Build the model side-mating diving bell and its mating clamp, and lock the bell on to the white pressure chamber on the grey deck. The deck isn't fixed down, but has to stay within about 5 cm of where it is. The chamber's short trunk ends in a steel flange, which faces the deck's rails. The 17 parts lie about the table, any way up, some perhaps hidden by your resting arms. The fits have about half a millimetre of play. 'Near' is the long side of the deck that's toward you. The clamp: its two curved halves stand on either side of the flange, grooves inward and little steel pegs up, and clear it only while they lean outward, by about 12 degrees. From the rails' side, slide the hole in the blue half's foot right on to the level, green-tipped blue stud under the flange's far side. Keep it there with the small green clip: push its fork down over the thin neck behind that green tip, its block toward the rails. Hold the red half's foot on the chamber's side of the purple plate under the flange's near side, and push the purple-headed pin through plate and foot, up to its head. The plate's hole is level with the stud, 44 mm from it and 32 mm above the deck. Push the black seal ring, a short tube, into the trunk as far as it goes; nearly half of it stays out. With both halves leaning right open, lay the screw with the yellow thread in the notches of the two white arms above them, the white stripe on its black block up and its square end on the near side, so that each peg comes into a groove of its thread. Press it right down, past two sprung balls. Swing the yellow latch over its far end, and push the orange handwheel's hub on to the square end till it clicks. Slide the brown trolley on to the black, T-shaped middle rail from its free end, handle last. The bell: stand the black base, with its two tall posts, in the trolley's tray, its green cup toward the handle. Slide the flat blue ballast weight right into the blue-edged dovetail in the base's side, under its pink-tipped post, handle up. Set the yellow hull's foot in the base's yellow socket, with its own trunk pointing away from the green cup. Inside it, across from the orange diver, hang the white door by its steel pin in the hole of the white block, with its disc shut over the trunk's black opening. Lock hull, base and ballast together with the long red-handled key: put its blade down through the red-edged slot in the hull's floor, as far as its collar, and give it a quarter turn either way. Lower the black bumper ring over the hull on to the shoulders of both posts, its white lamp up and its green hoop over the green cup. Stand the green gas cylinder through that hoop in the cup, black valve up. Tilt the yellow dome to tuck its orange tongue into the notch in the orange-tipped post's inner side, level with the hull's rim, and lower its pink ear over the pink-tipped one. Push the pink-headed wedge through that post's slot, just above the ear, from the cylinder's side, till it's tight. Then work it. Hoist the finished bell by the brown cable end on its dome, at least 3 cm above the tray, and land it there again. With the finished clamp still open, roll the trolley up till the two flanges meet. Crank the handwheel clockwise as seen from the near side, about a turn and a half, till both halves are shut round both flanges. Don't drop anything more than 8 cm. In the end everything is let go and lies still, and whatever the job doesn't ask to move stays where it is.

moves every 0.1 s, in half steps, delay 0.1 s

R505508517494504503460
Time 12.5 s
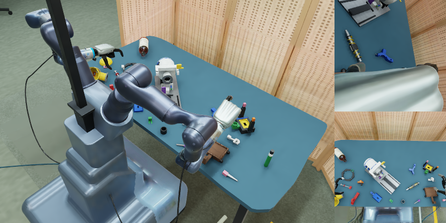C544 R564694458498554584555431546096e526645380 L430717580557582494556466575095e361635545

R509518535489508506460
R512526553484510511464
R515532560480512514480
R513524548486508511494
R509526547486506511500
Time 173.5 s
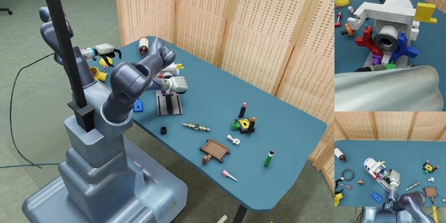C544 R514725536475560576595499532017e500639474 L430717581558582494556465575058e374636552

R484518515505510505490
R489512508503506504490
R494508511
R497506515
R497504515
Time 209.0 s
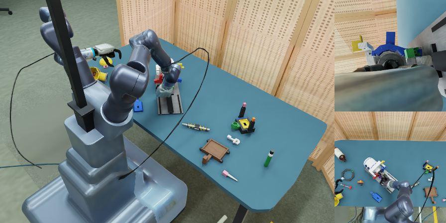C544 R505725545529507595483599498027e483627480 L430717581558582494556465575059e374636552

R499502494
R500502490
R501506492
R499512494496500501500
R499512494
R499510494
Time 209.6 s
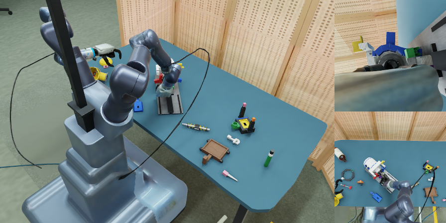C544 R505725545530507595482598498027e483627480 L430717581558582494556465575059e374636552

R499510492
R499508492
R499508492
R499510492
R499508492
R499508494
R499506494
R499504496
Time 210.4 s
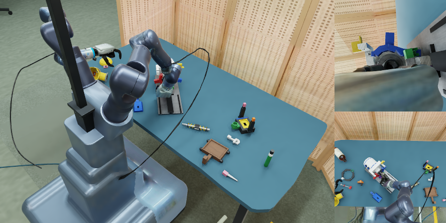C544 R506725545530508595482598497027e483627480 L430717581558582494556465575059e374636552

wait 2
R500502500
R498502502
R499500506
R499498506
R499498506
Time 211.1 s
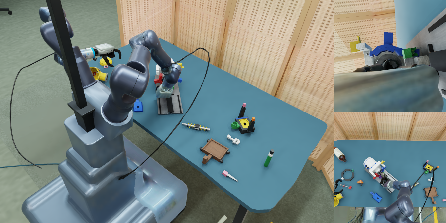C544 R505726545530509595482598497027e483627480 L430717581558582494556465575059e374636552

R499500506
R499500508
R497500507
R495498507
R495498507
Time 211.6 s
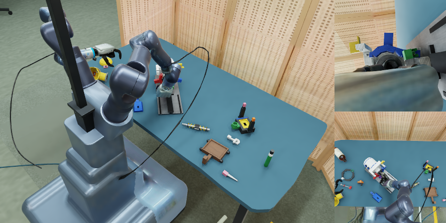C544 R506726546530509595482598497027e484628480 L430717581558582494556465575059e374636552

R495498507
R495498507
R500500500
hold
hold
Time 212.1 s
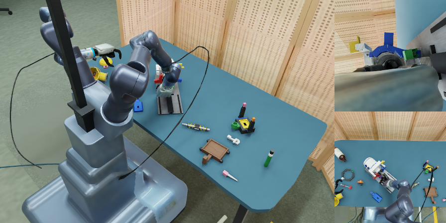C544 R506726546530508595483598497026e484628480 L430717581558582494556465575059e374636552

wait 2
R500502502
hold
R500500500
hold
R500498498
hold
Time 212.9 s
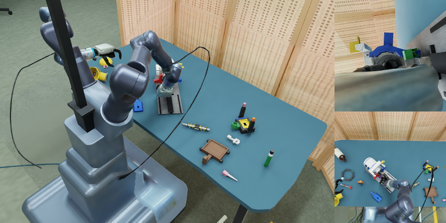C544 R506726546529508595482598497026e484628480 L430717581558582494556465575059e374636552

hold
R500498498
R499498494
R500496498
R501492506504500499500
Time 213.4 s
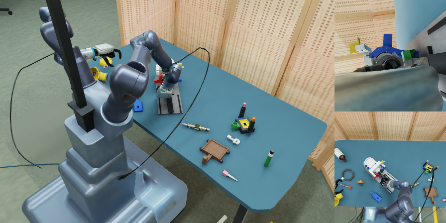C544 R506726545530509595483598496026e484628480 L430717581558582494556465575059e374636552

R499492506
R498496502
hold
R498496502
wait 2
R501498504
R499498506
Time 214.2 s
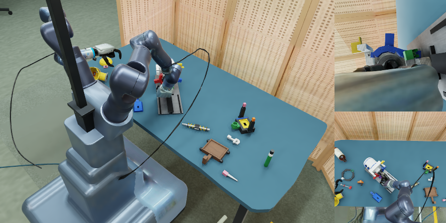C544 R506726545530507595483599498026e484627480 L430717581558582494556465575059e374636552

R499498506
R501498508
R501498508
R502498510
R502498510
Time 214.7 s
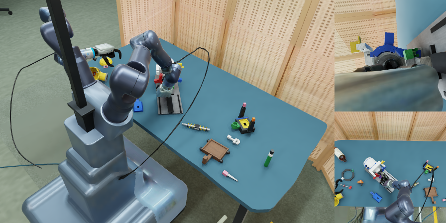C544 R506726546530508595483598497026e484628480 L430717581558582494556465575059e374636552

R500500500
R500500500
hold
hold
hold
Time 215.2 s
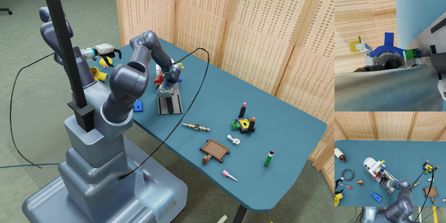C544 R506726546529507595483599498026e484628480 L430717581558582494556465575059e374636552

R504498489
R509496474
R523494471
R532494478
R532492484
R522496486
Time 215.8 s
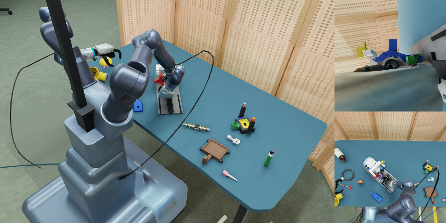C544 R510724542529507595483598499026e487626479 L430717581558582494556465575059e374636552

R519498490
R517500493
R519500494
R518498497
R518498497
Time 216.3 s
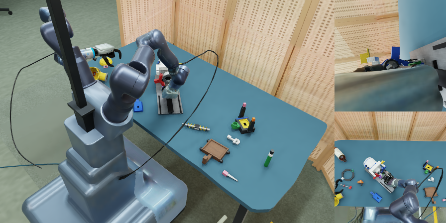C544 R514723541530507595483598498026e490626479 L430717581558582494556465575059e374636552

R516498497
R511500496
R506502497
hold
R502502498
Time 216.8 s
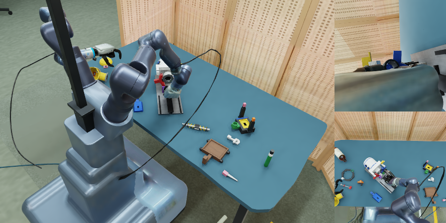C544 R516723540530507595483598498026e492627478 L430717581558582494556465575059e374636552

R501502496
R501502496
R501502496
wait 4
R514508497
R526518495
R521520492498506509500
R509518492497512519500
R501510494501514526500
R497508494502518530500
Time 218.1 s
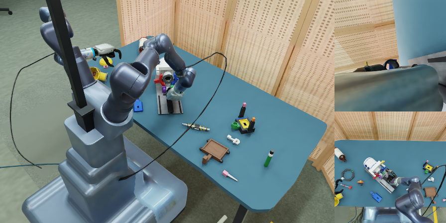C544 R521726539535511593475597498026e496630477 L430717581558582494556465575059e374636552

R495506495502518530500
R495504497502518530500
R495504495502518530500
R493502495502518530500
R495504495502518530500
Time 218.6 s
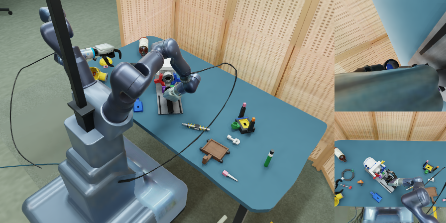C544 R520728537546521586450586505026e503632474 L430717581558582494556465575059e374636552

R495502497504518530500
R495504497502520530500
R493502497502520532500
R493502497504518530500
R495504497502520530500
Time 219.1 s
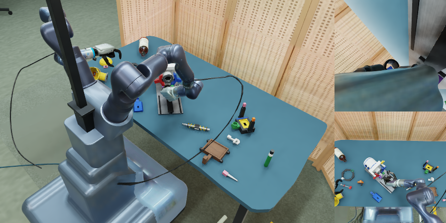C544 R519729536553534578430570517026e509636471 L430717581558582494556465575059e374636552

R495504497502520532500
R493502495504518530500
R495504493502518530500
R495504495502520532500
R497504496504520530500
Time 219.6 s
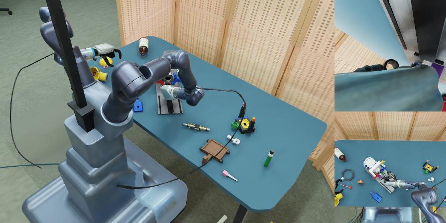C544 R518730534554550567417546533026e514640466 L430717581558582494556465575059e374636552

R497504494504520530500
R499502494504520530500
R499502496502520532500
R501502496504520532500
R503502495505520529500
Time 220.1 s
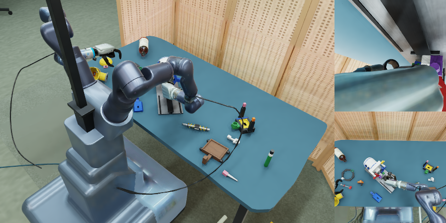C544 R518731533551562560415524547026e517645462 L430717581558582494556465575059e374636552

R505502493504520530500
R505500493504520530500
R507500495505520529500
R509500494505522529500
R513500492505522529500
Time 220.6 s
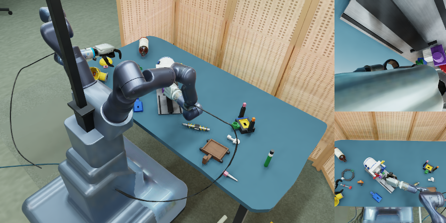C544 R520731531543573553422501562026e520650457 L430717581558582494556465575059e374636552

R513500492505522529500
R515500491505522528500
R515498493507522529500
R519498490507522529500
R522498490507522527500
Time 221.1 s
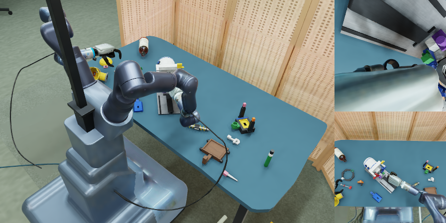C544 R524731528533581549438479576026e521654452 L430717581558582494556465575059e374636552

R527496491507522527500
R527496491507524527500
R527496491507524527500
R524498489507524529500e509514472
R524500487507524527500e507514472
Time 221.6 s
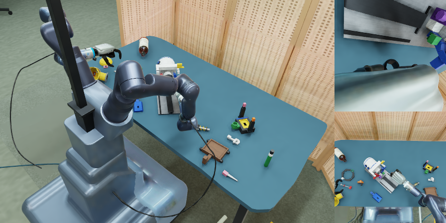C544 R531730526522585548462462584026e523658447 L430717581558582494556465575059e374636552

R524502487505524528500
R522500488505524528500
R522498488507524527500
R520500488507524527500
R518502488505524528500
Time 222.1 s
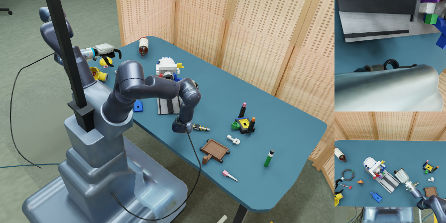C544 R537731523510586550494451587026e525660442 L430717581558582494556465575059e374636552

R514504487505522529500
R516502487505522528500
R514504487505524528500
R512504488505524528500
R510506486505524528500
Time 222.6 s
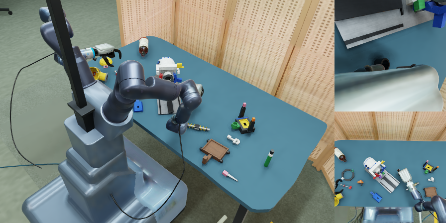C544 R539732519498585553524449583021e525661439 L430717581558582494556465575059e374636552

R510506486505524529500
R500500500500500500500
R500500500500500500500
R498500500501504508500
R500500500501504506500
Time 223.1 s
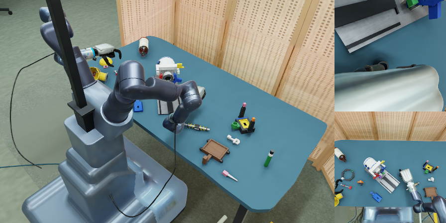C544 R540732518494584554534451580021e526661438 L430717581558582494556465575059e374636552

hold
hold
hold
R502488500498502502528
R504478497494504503528
R508480501485508509514
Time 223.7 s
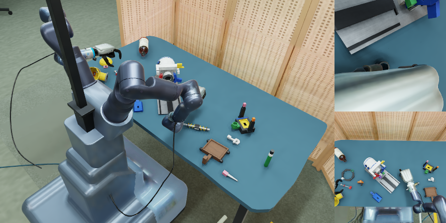C544 R540731518493584553537453580035e527659438 L430717581558582494556465575059e374636552

R508488501478512514505
R510492500474514515500
R510492500474516515500
R510492500475516517500
R508494501475516517500
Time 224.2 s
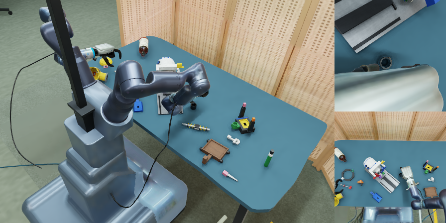C544 R542729517486593533553478582042e531643443 L430717581558582494556465575059e374636552

R508494499474516515500
R504496499475514517500
R500508502484510513500
R499518506493506505500
R494522503494502503500
